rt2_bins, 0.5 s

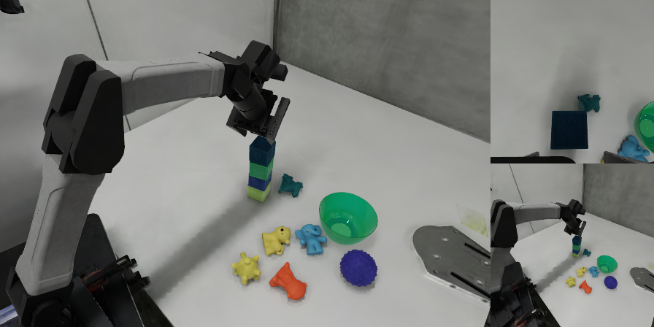R 540 13 258, 61 14 -78, 25 -97 2, 74. Camera 93 -361 718, 53 50 -69, 68 -73 0

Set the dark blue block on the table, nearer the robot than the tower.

0 128 128 128 128 129 128 0
